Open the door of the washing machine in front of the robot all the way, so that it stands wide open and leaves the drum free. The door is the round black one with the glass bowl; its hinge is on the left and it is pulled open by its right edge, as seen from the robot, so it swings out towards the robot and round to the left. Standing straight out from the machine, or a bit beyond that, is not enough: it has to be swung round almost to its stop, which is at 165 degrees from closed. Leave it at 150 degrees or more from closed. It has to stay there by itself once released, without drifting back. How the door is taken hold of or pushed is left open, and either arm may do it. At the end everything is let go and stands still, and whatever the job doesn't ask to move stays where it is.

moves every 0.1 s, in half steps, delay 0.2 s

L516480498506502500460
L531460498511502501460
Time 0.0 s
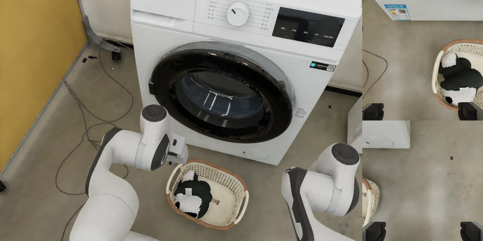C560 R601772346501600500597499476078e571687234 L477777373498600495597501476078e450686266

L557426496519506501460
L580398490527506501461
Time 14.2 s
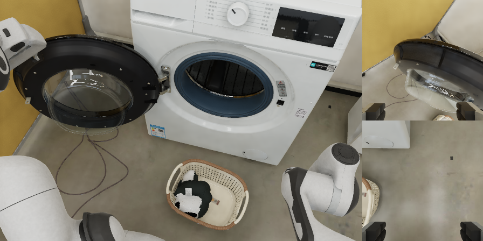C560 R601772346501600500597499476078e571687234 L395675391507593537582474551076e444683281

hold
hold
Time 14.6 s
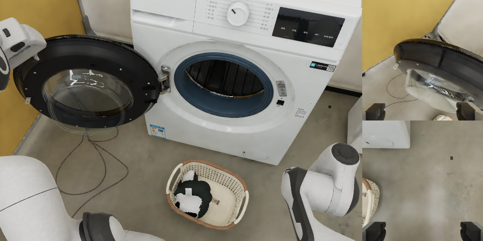C560 R601772346501600500597499476078e571687234 L395675391507593537582474551076e444683281

hold
hold
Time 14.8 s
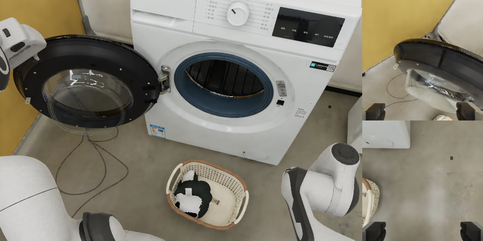C560 R601772346501600500597499476078e571687234 L395675391507593537582474551076e444683281

hold
hold
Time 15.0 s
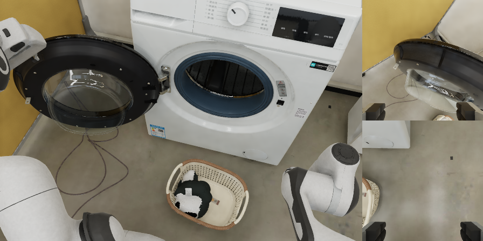C560 R601772346501600500597499476078e571687234 L395675391507593537582474551076e444683281

done
